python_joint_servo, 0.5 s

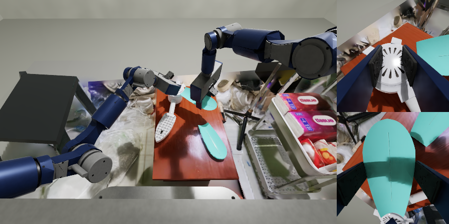R joints 5 108 83 25 -1 64 147, 624 -165 110, 15 -13 -98, -77 61 -19, 73. L joints -130 -123 104 -54 0 53 18, 726 -41 109, 55 -55 -63, -70 -71 1, 28. Torso joints 54. Base. Camera 120 -2 640, 63 0 -77, 0 -100 1
right.servo_j([0.088, 1.885, 1.453, 0.434, -0.026, 1.120, 2.560])
right.gripper.move(0.073)
left.servo_j([-2.266, -2.152, 1.817, -0.939, 0.008, 0.923, 0.310])
left.gripper.move(0.028)
torso.move(0.054)
base.move(0.000, 0.000, 0.000)

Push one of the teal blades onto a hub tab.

right.servo_j([0.102, 1.883, 1.458, 0.463, -0.023, 1.103, 2.561])
right.gripper.move(0.070)
left.servo_j([-2.285, -2.144, 1.814, -0.916, -0.017, 0.938, 0.322])
left.gripper.move(0.029)
